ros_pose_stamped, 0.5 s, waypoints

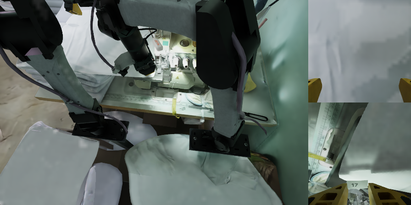R 221 62 148, 12 -19 -97, 88 47 2, 21. L 413 308 226, 34 4 -94, 12 -99 0, 84. Camera -110 -21 581, 40 9 -91, 12 -99 -4
right_pose: {position: {x: 0.2206, y: 0.0619, z: 0.1482}, orientation: {x: 0.512, y: 0.851, z: -0.048, w: 0.102}}
right_gripper: {position: 0.0211}
left_pose: {position: {x: 0.4127, y: 0.3080, z: 0.2260}, orientation: {x: -0.983, y: -0.057, z: -0.173, w: 0.010}}
left_gripper: {position: 0.0844}

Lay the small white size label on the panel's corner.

right_pose: {position: {x: 0.2199, y: 0.0546, z: 0.1313}, orientation: {x: 0.505, y: 0.854, z: -0.075, w: 0.103}}
right_gripper: {position: 0.0202}
left_pose: {position: {x: 0.4127, y: 0.3079, z: 0.2260}, orientation: {x: -0.983, y: -0.056, z: -0.173, w: 0.010}}
